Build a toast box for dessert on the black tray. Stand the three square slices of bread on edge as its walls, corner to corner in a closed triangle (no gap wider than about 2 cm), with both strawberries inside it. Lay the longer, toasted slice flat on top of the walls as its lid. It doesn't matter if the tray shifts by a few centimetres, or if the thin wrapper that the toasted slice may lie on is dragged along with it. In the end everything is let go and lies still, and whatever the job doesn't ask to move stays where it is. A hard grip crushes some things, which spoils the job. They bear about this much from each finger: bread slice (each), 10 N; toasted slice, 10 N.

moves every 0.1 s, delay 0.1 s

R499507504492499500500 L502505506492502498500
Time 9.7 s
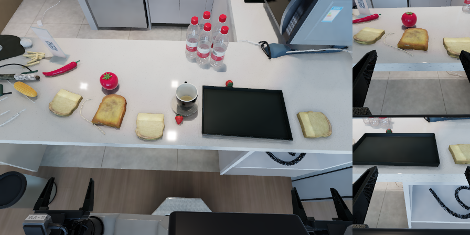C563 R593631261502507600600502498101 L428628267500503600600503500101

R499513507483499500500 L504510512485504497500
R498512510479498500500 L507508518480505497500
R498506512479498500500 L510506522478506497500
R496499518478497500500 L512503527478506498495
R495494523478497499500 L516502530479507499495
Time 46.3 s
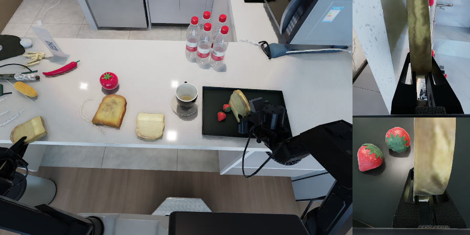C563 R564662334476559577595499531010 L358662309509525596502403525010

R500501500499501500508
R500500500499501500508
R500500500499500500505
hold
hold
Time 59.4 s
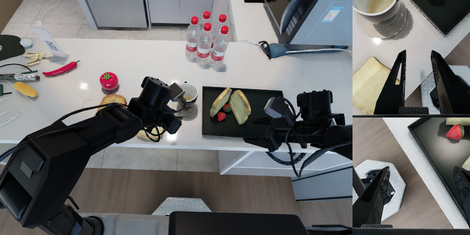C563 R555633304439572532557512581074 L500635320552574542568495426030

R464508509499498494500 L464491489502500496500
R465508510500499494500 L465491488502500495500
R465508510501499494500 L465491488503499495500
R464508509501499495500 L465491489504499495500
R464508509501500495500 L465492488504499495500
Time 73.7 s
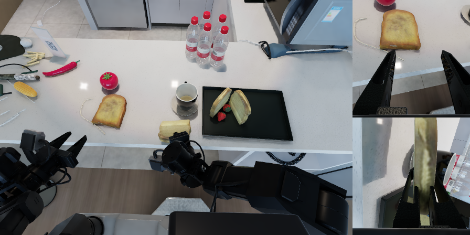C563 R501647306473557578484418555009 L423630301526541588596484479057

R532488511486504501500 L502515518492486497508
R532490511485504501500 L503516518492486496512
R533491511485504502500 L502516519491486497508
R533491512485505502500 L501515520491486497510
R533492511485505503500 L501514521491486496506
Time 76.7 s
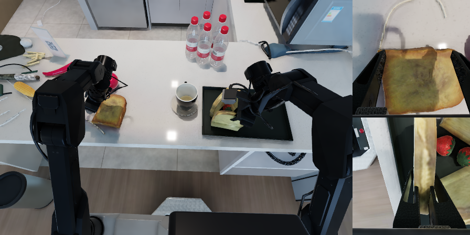C563 R550647321464593507521500598009 L416656342451586512523500597079

L500502500
hold
hold
R500502507 L492506500
R501504514 L484511500500498500500
R501508513 L482515500
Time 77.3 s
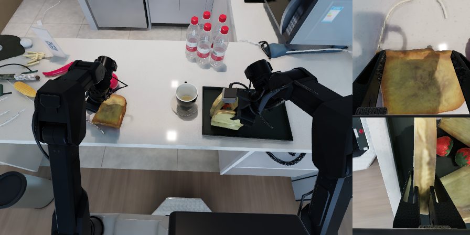C563 R550646323464593508521500598009 L415658343451586511522500598079

R502512507 L485517501
R502509503 L493520500
R502507502 L498521498
R502505501 L505516498
R502504501 L509511497
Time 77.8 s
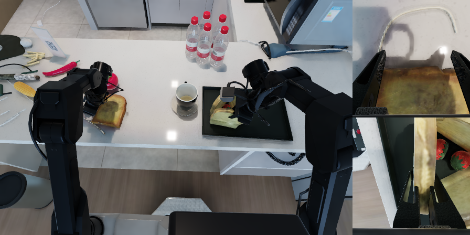C563 R549650325464593507521500598009 L410666343450586510520500598079

R502503502 L517506498500502499500
R502502501 L525503499500504499500
R502502501500500501509 L534500499500507500500
R502502501500500501509 L539499498500508500500
R502501501500500500505 L529499498500506500500
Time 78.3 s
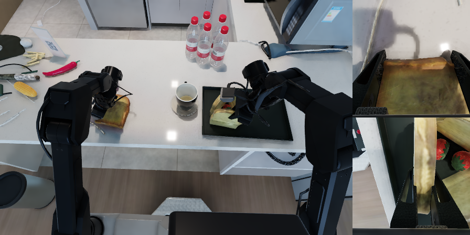C563 R550650325464593507521500598015 L419668342451586512525500597079

R500501500500500500513 L529499497500506500500
R500500499500500500513 L533499496500507500500
R500500499500500500507 L529499496500507499500
L532499495500507499500
L535499493500507500500
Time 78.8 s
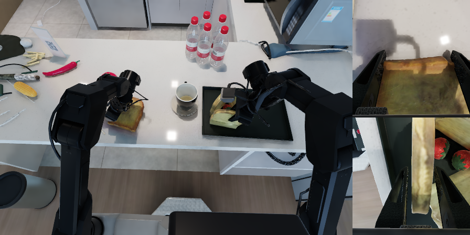C563 R550651325464593507521501598030 L433668340452586517535500594079

L530500495500506500500
L532500493499508500500
L534500491500508500500
L528499492500506500500
L531499491500507499500
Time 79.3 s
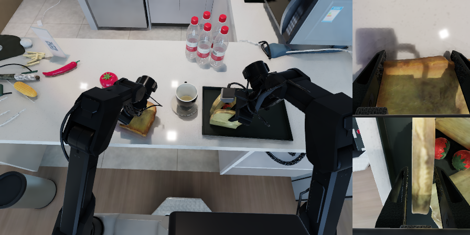C563 R550651325464593507521501598030 L448668337454586522544500590079

L534499490500507499500
L529499491500506500500
L531500490499507500500
L533500488500508500500
L528501490500507500500
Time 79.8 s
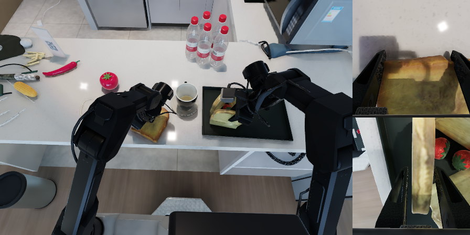C563 R550651325464593507521501598030 L462668333457586527554500584079

L530501488500507500500
L532501486500507500500
L527501488499506500500
L528501487499507500500
L529501485500507500500
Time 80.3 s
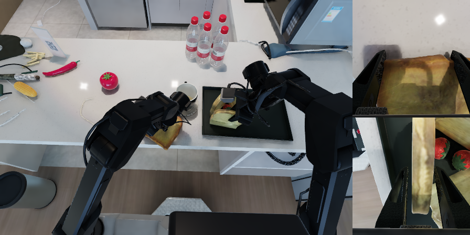C563 R550651325464593507521501598030 L475668327460586531562500578079

L527501486500507500500
L523501488499506500500
L513501493
L507501496
L502490499
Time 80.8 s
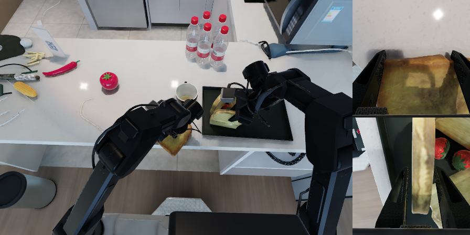C563 R550651325464593507521501598030 L483668323463586534567500574079

L499479501
L500473498506499494500
L500472495512497489500
L496479486513497488500
L496486481512498489500
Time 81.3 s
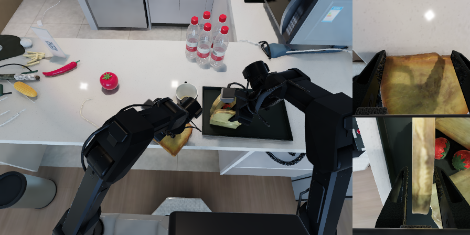C563 R550651325464593507521501598030 L482660321470586542564486576079

L495491480510498492500
L497492487506499495500
L499495490505500496500
L500498492505499496500
L499499490504500496500
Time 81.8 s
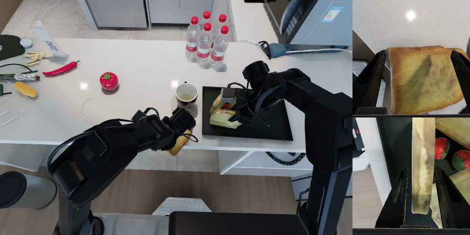C563 R550651325464593507521501598030 L481659315476584550560472575079

L499498491504500496500
L499498492504499496500
L500498492505499496500
L500499492504500497500
L500499494
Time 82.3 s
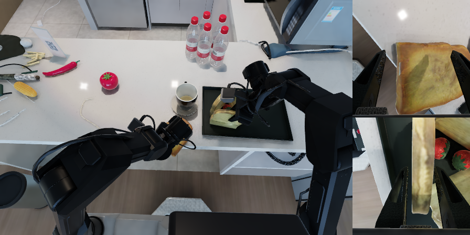C563 R550651325464593507521501598030 L480660311481581555557464574079

L500498498
L501497500
L501498500
L501498500
hold
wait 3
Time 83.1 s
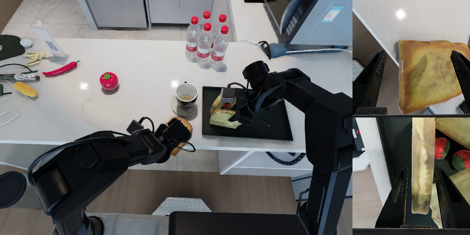C563 R550651325464593507521501598030 L480659310482581555557463573079

hold
R502492500 L507502491503499498495
R505485500 L514505482505498497495
R506480500 L516508479508498494494
R507479500 L515509482512497491494
R507478500 L511509483514496490494
R507478500 L512509482514496491494
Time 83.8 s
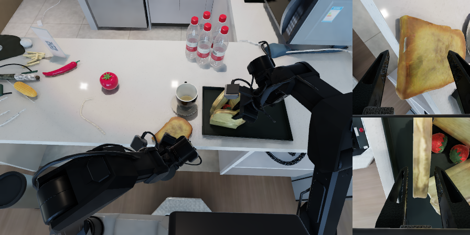C563 R552644324464593506521501598030 L486661304487573567546445570070

R511472497499502505500 L511509484512496492494
R514467495497504509500 L511510485511497492494
R515472497497504507500 L507510488508498495494
R519483493499504508511 L507511487509498495494
R524491487499505510511 L510510486512496492494
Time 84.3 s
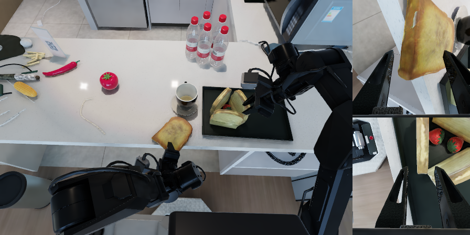C563 R557631322455589505524506597032 L491663298492559581529424558059

R531497481498507510520 L511513483513496492494
R531495481500507510515 L512514482513496493494
R530496480501507511522 L512515482513496493494
R530497481501508511515 L513515483514497493494
R531498480502509511521 L511514491514497492500
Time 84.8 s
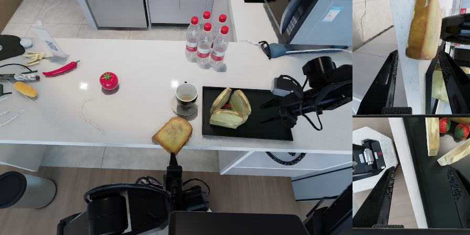C563 R569629314439578510531512594064 L496666291492537592507408538048

R530498481504509511515 L508514499513496492500
R530497481504510511522 L502511510507497496500
R530497481505511511516 L497509518
R530498482506512511513 L493505523
R530498481506513510506 L492504525
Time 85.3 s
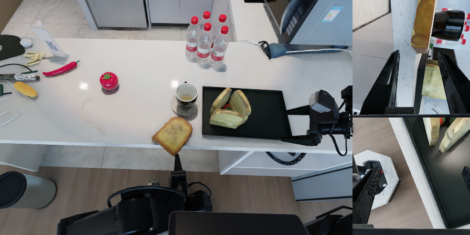C563 R584628304426561529544511589098 L500668294492524597497403524046

R530498481507513509500 L493504524
R530497482508514509500 L493504524
R530498482508515509500 L494500515
R530498482509515508500 L495496508
R530498482509516508500 L497493503500500501495
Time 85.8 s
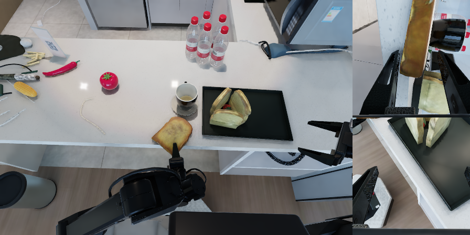C563 R597627296427545552559505580101 L498668303491524597496403524046

R528498483507515508500 L499492501500500501495
R518499488503510505500 L499495501500500500494
R515500491503509505500 L500495501500500500494
R514499491505509504500 L499496501500500500494
R515500491503510504500 L499496501
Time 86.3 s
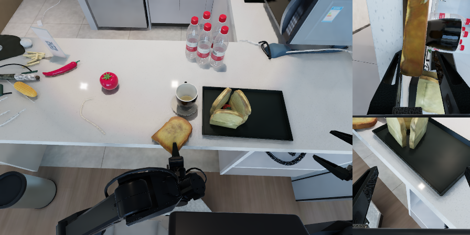C563 R608625289436530571574499567101 L498665303491524597497403524036

R512500493503508503500 L499497501
R506500496501504502500 L499496501499500501494
R502500498499502503500 L499494501499500501495
L500492502500500500494
L500492502500499499495
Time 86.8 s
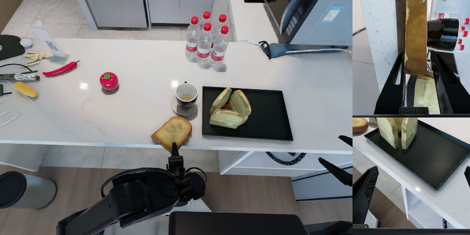C563 R610625287441527576579499562101 L498663303491524597498403524028

L500493503500499499494
L500492503500500499494
L499495503500500500494
L499497502500500500495
L499499502500500500494
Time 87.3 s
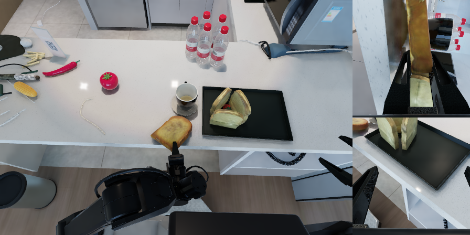C563 R610625287441526576579500562101 L498661303491524597497403524019

L499499501500500501495
L499500501499500501494
L499500501499500500495
hold
hold
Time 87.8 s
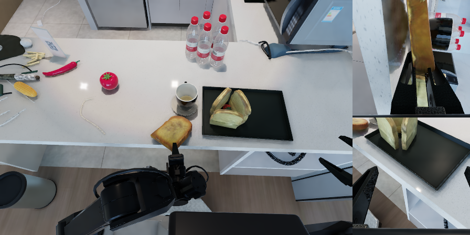C563 R610625287441526576579500562101 L498660303491525597498403525010

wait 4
L501478499502501500500
L501456497504502500500
L507442494506503498500
L511440491506504497500
L524451496505504497500
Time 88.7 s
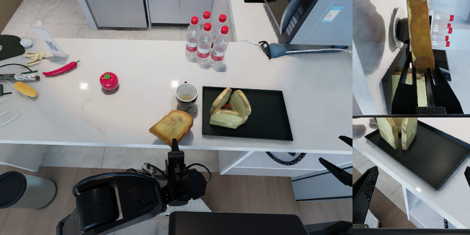C563 R610625287441526576579500562101 L499644302494520598500402520010

L532461503505503497500
L536475507504503498500
L534485508504503499500
L534492509503503501500
L535495510503503500500
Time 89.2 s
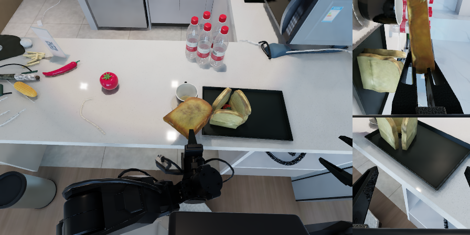C563 R610625287441526576579500562101 L512630305498513599498401513010

L536497511503503500500
L535499512503502500500
L535502514503502501500
L535503515503503501500
L533507516502502501500
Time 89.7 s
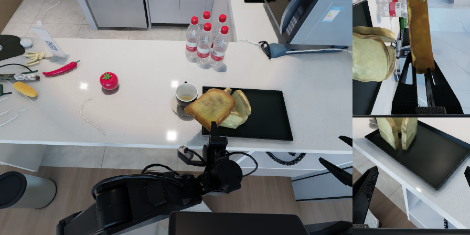C563 R610625287441526576579500562101 L529627310503508600499400508010

L532508517502502501500
L520509511
L517511510501501501500
L518510510502501501500
L519508510
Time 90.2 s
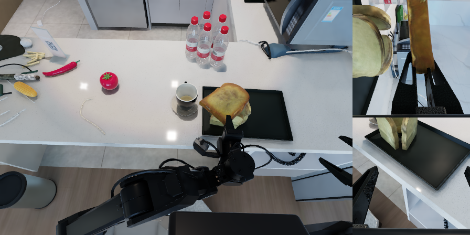C563 R610625287441526576579500562101 L542627317507503600499400504010

L513509507
L509511505501501502500
L507512504
L506513503
L505512502501501501500
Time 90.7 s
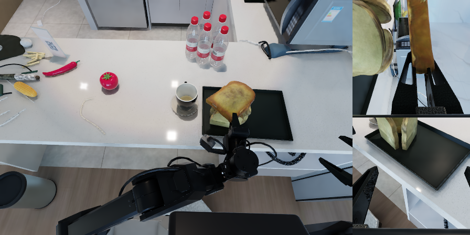C563 R610625287441526576579500562101 L546631319507502600499400502010

L505510502
L505510503
L505510503
L504508502
L502506501
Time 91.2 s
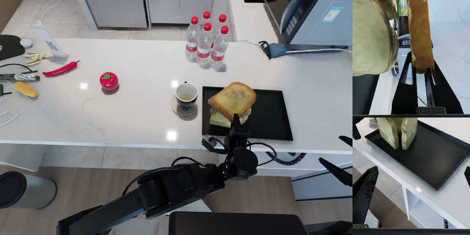C563 R610625287441526576579500562101 L548634320508501600499400501010

L501503500
L501502500
L501502500
hold
L501502500
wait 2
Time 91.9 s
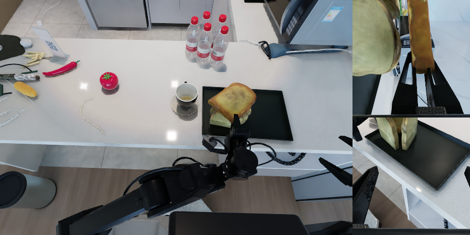C563 R610625287441526576579500562101 L549635320508501600499400501010

hold
L500504500
L500508500501500501500
L500510501
L500509501
L499508501
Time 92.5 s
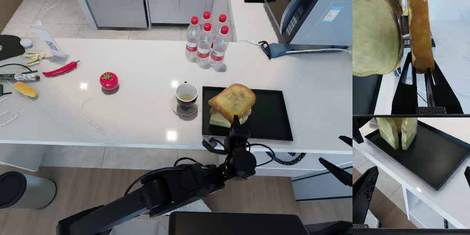C563 R610625287441526576579500562101 L549637320508500600500400500010

L499507500
L499507500
L500507500
L499505500
L499504500
